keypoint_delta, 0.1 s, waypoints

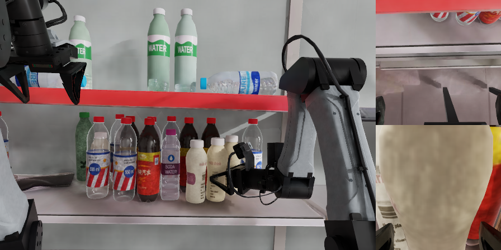R 104 221 663, -81 13 57, 58 2 81, 77. L -274 -3 454, -1 89 46, 100 1 -1, 98. Camera 297, 0 10 99, 100 -2 0

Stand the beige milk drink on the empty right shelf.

R490501507527500539480498469
